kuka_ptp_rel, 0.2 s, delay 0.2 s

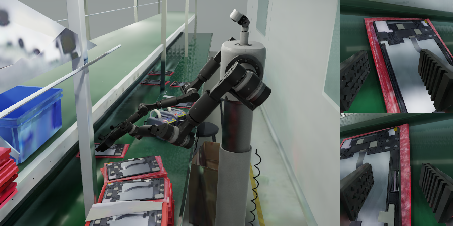R joints -53 92 66 -43 16 24 16, 790 -116 45, 76 26 -59, 13 -96 -26, 48. L joints -127 -97 155 -44 10 28 -73, 783 62 69, 71 -33 -62, -22 -94 25, 49. Camera 125 1767 930, 13 -93 -34, -99 -14 0

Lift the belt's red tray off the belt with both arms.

R: PTP_REL {A1 0.10, A2 0.18, A3 -0.04, A4 0.99, A5 0.26, A6 -0.83, A7 -0.32}
R: GRIP(47.7)
L: PTP_REL {A1 0.57, A2 -0.75, A3 -1.15, A4 1.49, A5 3.10, A6 -1.24, A7 -1.59}
L: GRIP(47.9)
